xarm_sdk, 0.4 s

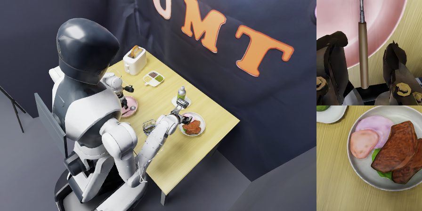R 455 -229 219, 81 16 -57, 18 -98 -2, 120. L 251 161 86, 3 -26 -97, 13 -96 26, 29. Camera -118 -613 1256, 39 43 -81, 74 -67 0
right.set_servo_cartesian([454.9, -229.2, 218.9, -178.1, -55.4, 8.9])
right.set_gripper_position(850)
left.set_servo_cartesian([250.6, 160.7, 86.4, 165.0, 0.4, 7.8])
left.set_gripper_position(205)

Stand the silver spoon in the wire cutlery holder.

left.set_servo_cartesian([249.3, 151.2, 47.2, 164.6, 12.6, 4.5])
left.set_gripper_position(215)
